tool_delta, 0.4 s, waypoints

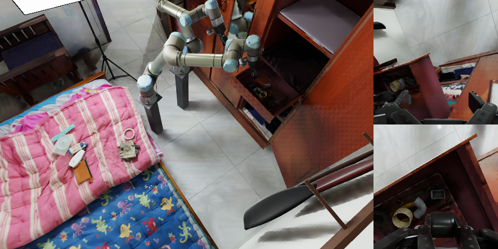R 447 1296 1037, 25 97 2, -9 1 100, 34. L 269 1248 1231, 41 82 -41, -14 50 85, 88. Camera 1888, -1 89 45, 100 1 0

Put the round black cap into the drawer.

R448527562498502496466 L500500500500500500499
